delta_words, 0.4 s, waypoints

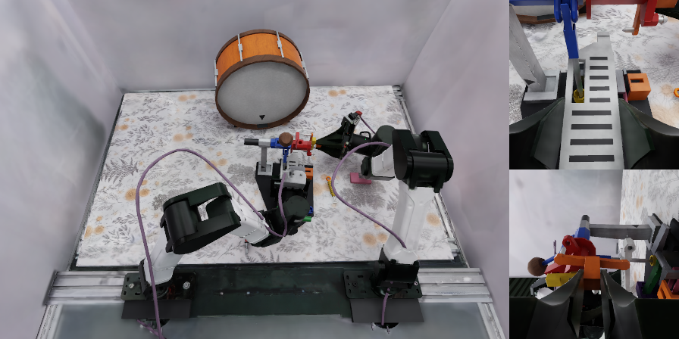R 187 731 527, -95 -2 32, -3 100 -3, 16. L 88 777 427, 11 13 99, 99 2 -12, 54. Camera 853, -2 86 51, 100 2 0

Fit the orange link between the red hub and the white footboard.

R right 0 tipaway 0 close 16 L up 6 near 2 tipaway 1 cw 1 tipright 2 close 41
